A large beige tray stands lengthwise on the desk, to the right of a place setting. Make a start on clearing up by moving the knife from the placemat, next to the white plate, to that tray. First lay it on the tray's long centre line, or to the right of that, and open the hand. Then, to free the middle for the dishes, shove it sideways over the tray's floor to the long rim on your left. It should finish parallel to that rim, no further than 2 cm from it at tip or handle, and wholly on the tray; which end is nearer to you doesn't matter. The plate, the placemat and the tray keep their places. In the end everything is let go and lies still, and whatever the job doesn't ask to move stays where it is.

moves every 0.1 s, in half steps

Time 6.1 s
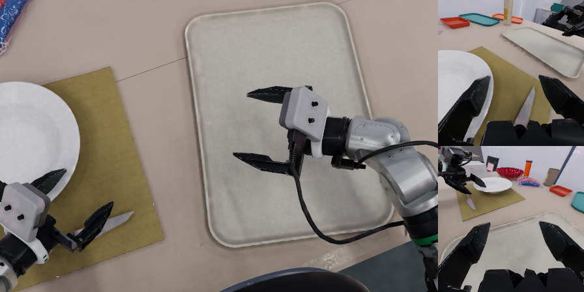C571 R504650307409531526525492596082e566642253 L452658287555535576582491444081e441639209

L487498488494510506495
L476496476488522513495
L465496466481528519491
L463496463481530519493
L462498461481530521490
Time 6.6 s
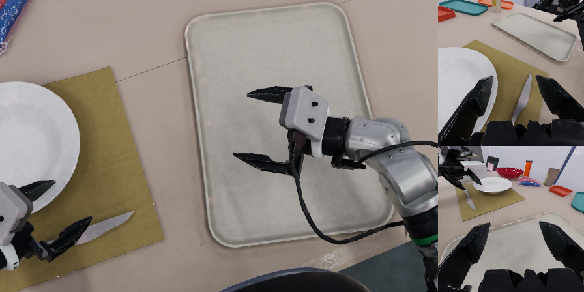C571 R504650307409531526525492596082e566642253 L446657281563548561572493431069e435633211

L461498463483530522493
L460498462484530524491
L460498462484530524494
L458498460486530525491
L458498461488530525493
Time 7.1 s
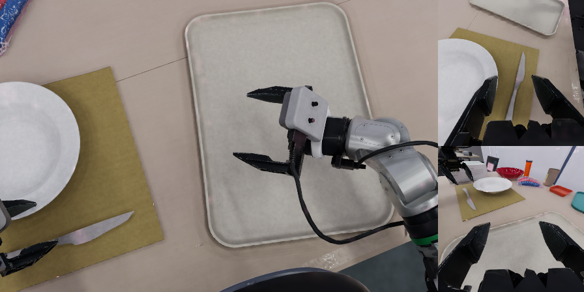C571 R504650307409531526525492596082e566642253 L439656273565565540555496416055e430625214

L461504465488528525491e482454511
L465510470490526526494e484456512
L478520478491522520493
L491526489496518513495
L490526493496512513500
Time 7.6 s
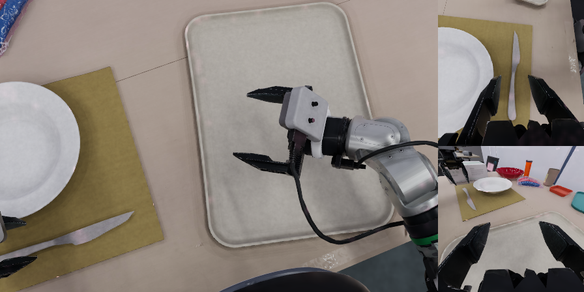C571 R504650307409531526525492596082e566642253 L434660268559577524539499408045e428620216

L493518496497506510500e496486507
L494514500498504508500e496482507
L494512500498504506500
L496514501498504506500
L494514500498504506500
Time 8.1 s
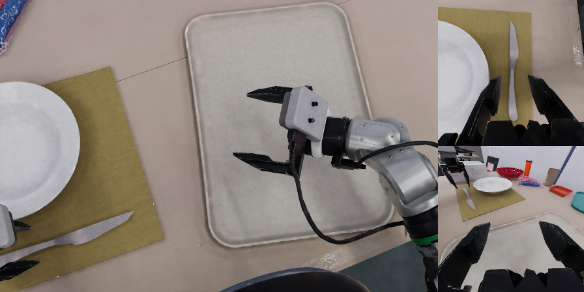C571 R504650307409531526525492596082e566642253 L434663267556581519533499406044e427618218

L494514500498504508500
L494508500e498492506
L491502501e497488503
L493498502
L495496503
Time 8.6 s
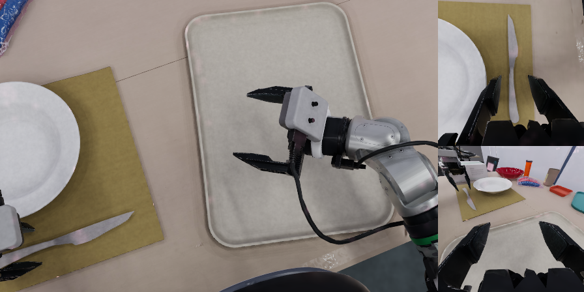C571 R504650307409531526525492596082e566642253 L434666267555582516531498405044e427618219

L493494502
L493494502
L495496503
L495496503
L497498501
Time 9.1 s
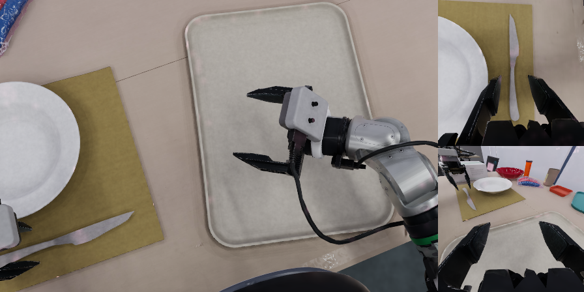C571 R504650307409531526525492596082e566642253 L433665267554582517532499405044e427618219

hold
hold
hold
hold
L499516502500502500494
L499532502500502500494
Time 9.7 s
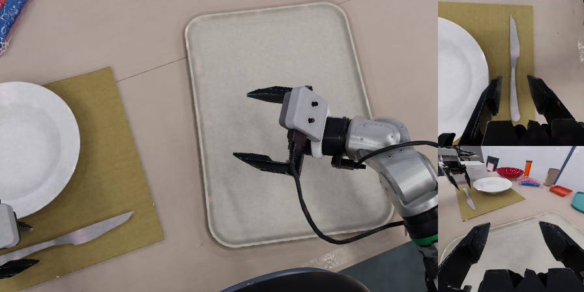C571 R504650307409531526525492596082e566642253 L433666268555582518532499405041e427618219

L497542501500500500495
L496542499
L498532499
L498524499
L501514498497502501463
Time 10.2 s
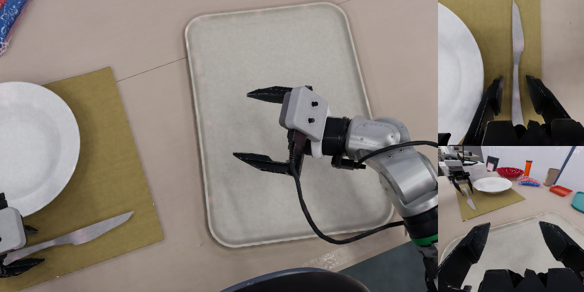C571 R504650307409531526525492596082e566642253 L433672268555582519533500406030e429622221

L501508498497502501463e498494506
L503506497497502501477e499492504
L503506497498502499490
L503506497498502499490
L503506497498502499490
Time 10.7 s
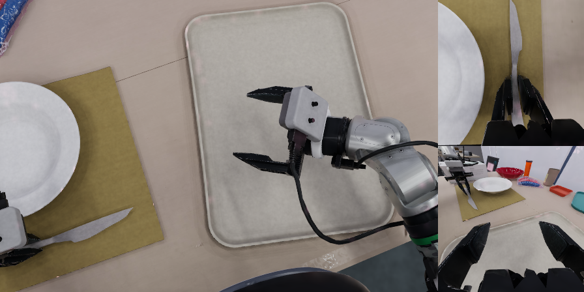C571 R504650307409531526525492596082e566642253 L433672269554582518532500405011e428621222

L503492497
L503478497
L503458499
L499444504
L500456506
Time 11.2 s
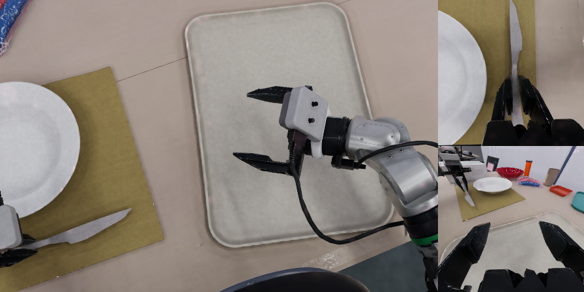C571 R504650307409531526525492596082e566642253 L433667268554583516531498405011e427618220

L500476506
L500488506
L496490505
L496490505
L496490505
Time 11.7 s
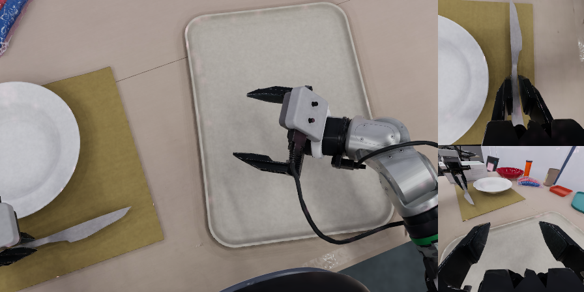C571 R504650307409531526525492596082e566642253 L433665268554582516532498405011e427617220

L497492503
L499494504
L499496502
hold
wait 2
R518502504497502495500 L520500510500486500490
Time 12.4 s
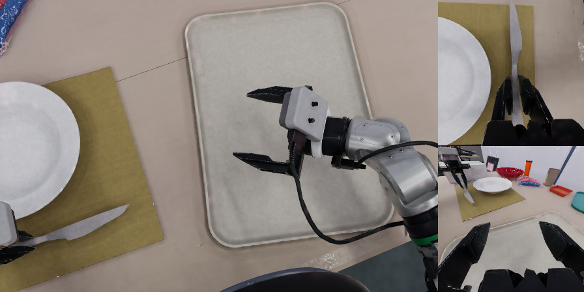C571 R504650307409531526525492596082e567642253 L433664269554582518533499405011e427616219

R537504510496504492500 L538500518500470500490
R553504512495506488500 L557502526500458500490
R555502513493506489500 L564500531500456500490
R555502513493506489500 L563500533500454500490
R556502516492506491500 L560500529498452499490
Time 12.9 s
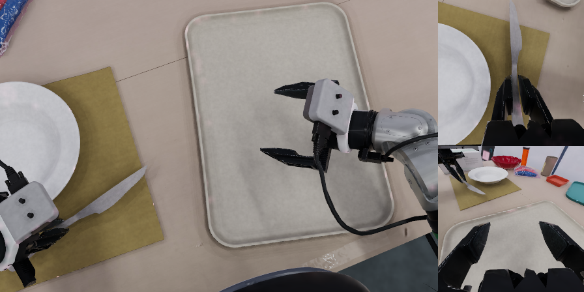C571 R514651309413541528527493596082e571638253 L444664275546582534559501419011e427614216

R556502516493506489495 L561504528498452499490
R558502516493506489495 L564504524496454499490
R558502516493506489495 L561502526498454499490
R558502516493508489500 L558504522497454501490
R558500516495506490500 L559504521496454501490
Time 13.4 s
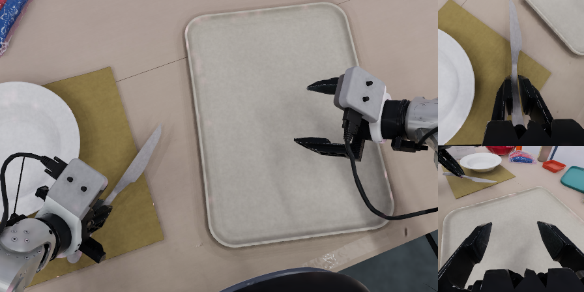C571 R526652312418550528530495595076e575634253 L459664282532581548584499446011e430624222

R558500514495506490500 L557502520495454503490
R560500517495506490500 L555502519495456503490
R560500517495508490500 L551504518494458505490
R562502517493508487495 L555504519494458505490
R559500519495506488495 L575506522496458499490e532506544
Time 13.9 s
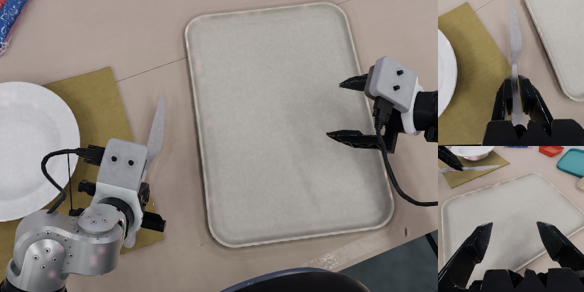C571 R538654314423558527533499594073e577629254 L470663289512582556598501478011e444639235

R555498517497506489500 L587508523495460496490e543508549
R549496518499504491500 L587510523496464499490
R541496515499504491500 L579510521496470499490
R539496515498504493500 L572508523497476503490
R538498512496504492500 L571504527499480504490
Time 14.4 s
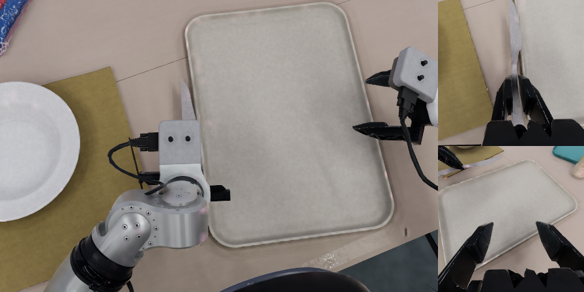C571 R547655316428564527535500594071e578626256 L486664296498583556600500503011e454639245

R538496514499504491500 L582506526499484502490
R528496511500504494500 L563510514499488502490
R528496511500504494500 L560508517501494503490
R532496512498502493500 L567506521501498503490
R540496513497504491500 L586502525
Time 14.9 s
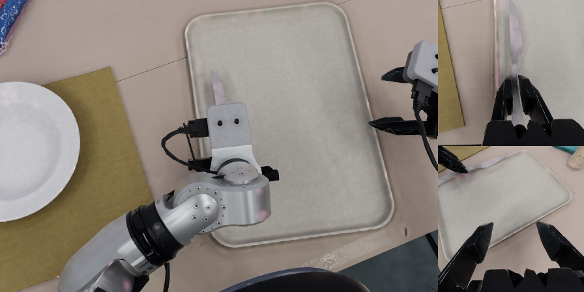C571 R553655318431568526536501593071e578624258 L501665301494583555599500510011e464633255

R531496510498504493500e503476509 L559500521e568498511
R531498510498504493494e503476509 L556500522e570496505
R528494511499502496494 L565498527
R532496512499504496500 L577496529
R529496509 L556498522
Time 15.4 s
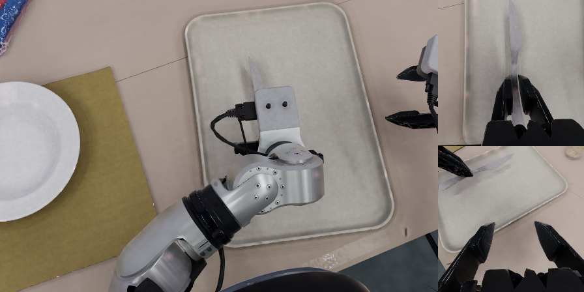C571 R558656319435572525538501593066e578621261 L515665306494583555599500511011e479630258

R529496509497504495500 L545510516
R527496508497502495500 L539516515
R527496508497502495500 L543518511
R523498505500502494500 L535516509505502506490
R520498504e500484506 L529512507505502506490
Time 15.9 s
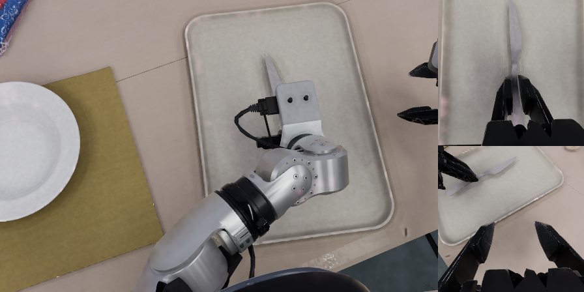C571 R563656320438575524538502593066e576620263 L522668309493584554599500513011e488625258

R513496504 L522510505505504504490
R506492506 L511512504505504504490
R503492505 L510512501507506504490
R503490505 L513512500506508506490
R503490505 L515510498507508504490
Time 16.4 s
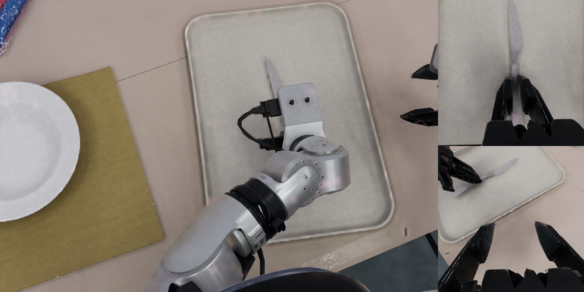C571 R564657320438575524538502593066e577619264 L522672310492584554599500514011e491624257

R505490506 L513506498505508506490
R503494503 L511502497505506506490
R503496503 L512500495505508506490
R499496502 L512500495505508504490
L512498495503508503490
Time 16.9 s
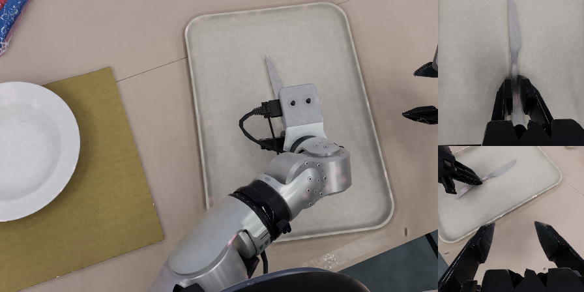C571 R564656320438575525538501592066e577618264 L522672310492583555599500514011e492623257

L512498495503508503490
L509500497503506503490
L507500498
L504500499
hold
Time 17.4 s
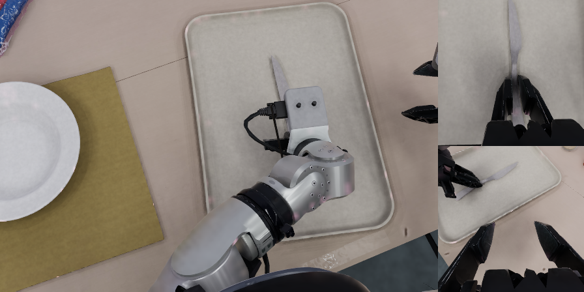C571 R564655321438575525538501592066e577618264 L524672309493582557599501511011e493623256

hold
hold
R503502499497494495500 L501500498500500500530
R503504499495488490500 L500498500500500500530
R503510497494484486500 L501498498498500499523
R502516492493482483500 L500496500498500499505
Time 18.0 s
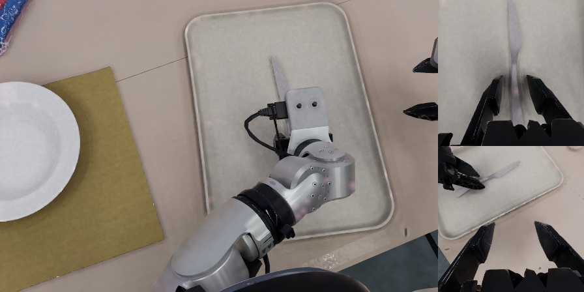C571 R564655321440578521533500594066e575617266 L524672309492582557599502511040e493623256

R502516492495482484500 L500490500
R502512494495480484500 L499482502
R502512494495480484500 L499466502
R502512494495480484500 L499456504
R491516489495480484500 L480456496509510499500
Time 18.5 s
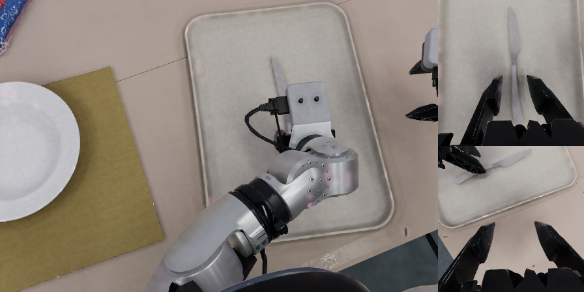C571 R563657320447584511520500598066e573616270 L523668309493582556599502510040e489624257

R477518486495480484500 L457464489515520500500
R465516485497480484500e514488488 L436470482519522500500
R462514486498484485500e514484490 L442466478517522499500e417552478
R463514484497486491500 L447470477513516498500e433540474
R455516484496486492500 L438470485513510498500
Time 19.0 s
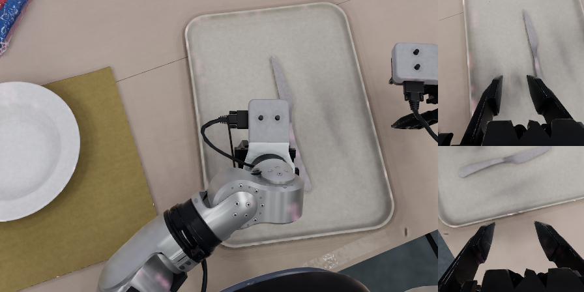C571 R557659318455589504508499600066e575615268 L509665304500578562600502498040e471635254

R459514485499488491500 L426474489513504500500
R459514483499488491500 L431480485509504497500
R459512485499488491500 L432482483508504496500
R457512484499488489500 L430482484508504496500
R461512485500488487500 L433482485508502496500
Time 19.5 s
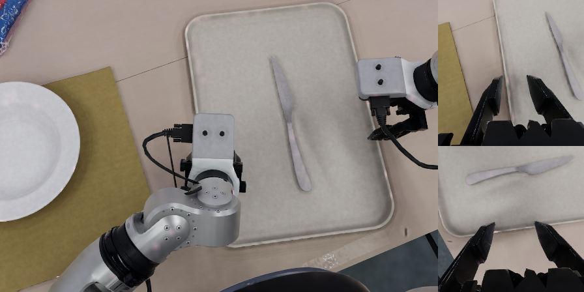C571 R547662314460592499499501600066e575615267 L492664300500575566600503495040e456638247

R457512489502488488500e495492509 L431482485508502496500
R457510491504488489500e492494512 L428482483508502496500
R460512487501488490500 L427482485508502496500e446496452
R460512487501488492500 L429482486508504496500e449492448
R463508492503488490500 L426480489509502497500
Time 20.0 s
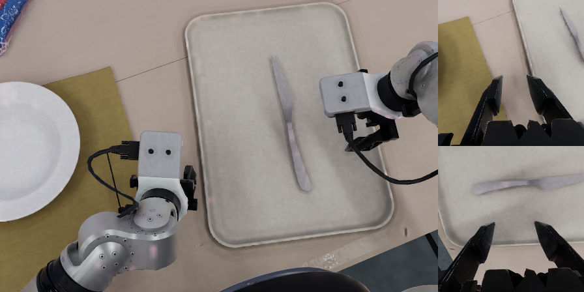C571 R539665310467594496490501600066e574614269 L477663295505574567600501492040e444637237

R468506496505488491500 L421480492510500501500
R477504499504492493500 L450480499509500499500
R483502501504492495500 L458482501509500499500
R485500502504492495500 L460484500509498499500
R484500503506492495500 L453486498508496502500
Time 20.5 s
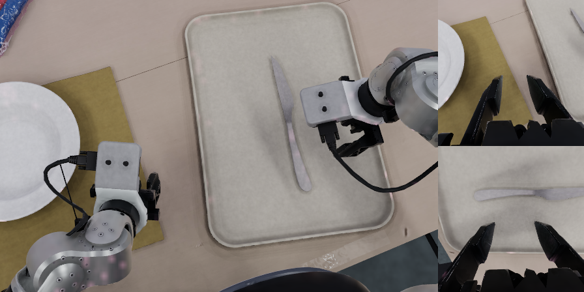C571 R535666308471596495485501599066e572615271 L467662292507572569600500491040e436633229

R486498504506494495500 L462484501508498502500
R488498505506494495500 L468484502506498502500
R487498507505494497500 L470486503506498502500
R490498505503494497500 L472488504506496502500
R490496505503496497500 L470488503506496502500
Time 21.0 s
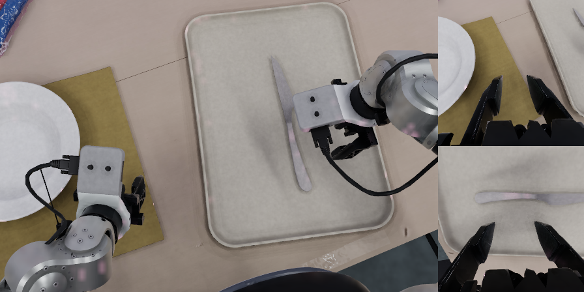C571 R533667308474596495482501598066e571616271 L463662291507572569599500490040e434631226

R490496505505496497500 L472486504506496502500
R490498505504496499500 L472486504506496502500
R491496508 L480488504506496502500
R493496508 L484488505506496502500
R495496509 L487488507506496502500
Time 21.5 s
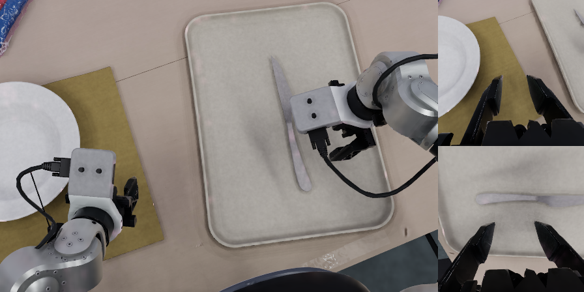C571 R533667307474596494481501598066e571616272 L461662291508571570599499490040e433630224

R495496509 L486488506505496504500
R496498507 L486488506505496504500
R497498503 L486490506505496504500
L490492505
L493496502
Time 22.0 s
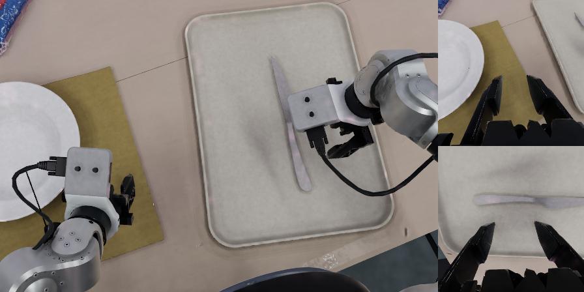C571 R532666308474597496480499598066e570616272 L460661291506570571600500491040e433630224

L497498501
hold
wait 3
R496516501
R490534499
R484536497
